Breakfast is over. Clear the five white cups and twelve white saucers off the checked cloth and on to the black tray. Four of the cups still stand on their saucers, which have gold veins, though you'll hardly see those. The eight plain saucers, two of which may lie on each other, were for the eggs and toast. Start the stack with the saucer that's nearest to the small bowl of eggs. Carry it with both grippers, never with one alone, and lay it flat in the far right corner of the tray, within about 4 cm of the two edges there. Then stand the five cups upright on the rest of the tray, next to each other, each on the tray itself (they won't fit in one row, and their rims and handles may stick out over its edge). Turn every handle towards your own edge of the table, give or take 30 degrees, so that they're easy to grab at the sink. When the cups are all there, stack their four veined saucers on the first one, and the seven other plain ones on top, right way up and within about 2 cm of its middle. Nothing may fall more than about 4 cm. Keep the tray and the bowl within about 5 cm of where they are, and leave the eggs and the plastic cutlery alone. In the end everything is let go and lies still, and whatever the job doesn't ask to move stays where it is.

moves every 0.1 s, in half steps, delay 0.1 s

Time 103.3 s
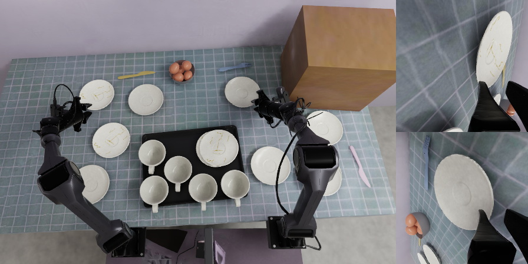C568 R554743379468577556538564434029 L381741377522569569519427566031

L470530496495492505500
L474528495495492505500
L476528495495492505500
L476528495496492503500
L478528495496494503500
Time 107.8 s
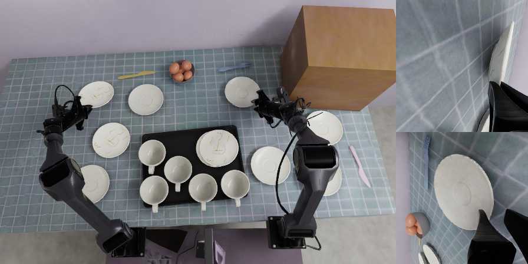C568 R554743379468577556538564434029 L381745380521566572515425565003

L588424487512524500500
L590420489514524502498
L590420487516524502498
L589422485516524502498
L589424485516524500498
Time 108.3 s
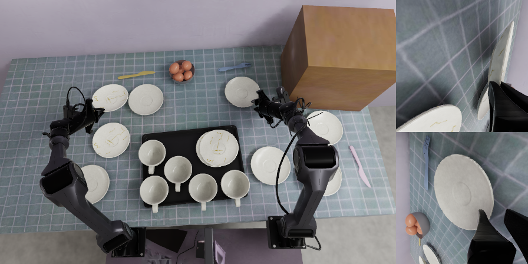C568 R554743379468577556538564434029 L397740374533565568522425562003

L589426485516524500498
L589428483516524500498
L591428483516524500498
L591428481516526500498
L591430481516526498498
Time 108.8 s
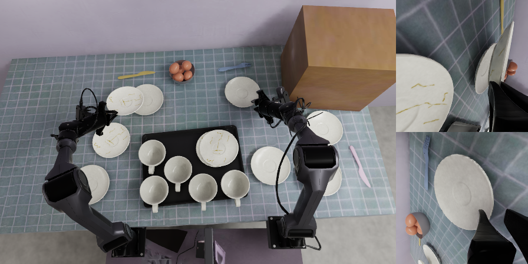C568 R554743379468577556538564434029 L413735368543564564529423557003

L591432479516526498498
L591432479516526498498
L591434479516528498498
L592434477516528498498
L594436476517528496498
